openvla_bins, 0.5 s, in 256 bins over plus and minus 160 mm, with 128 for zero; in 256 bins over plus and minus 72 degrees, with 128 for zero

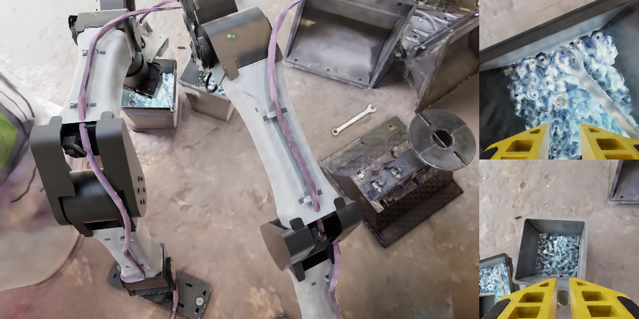R -22 -195 634, 2 -30 95, 96 28 7, 9. L -201 -154 765, -3 13 99, 94 34 -2, 21. Camera 785, 3 -37 -93

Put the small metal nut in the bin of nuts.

104 119 194 130 130 128 0 127 129 129 127 128 128 59
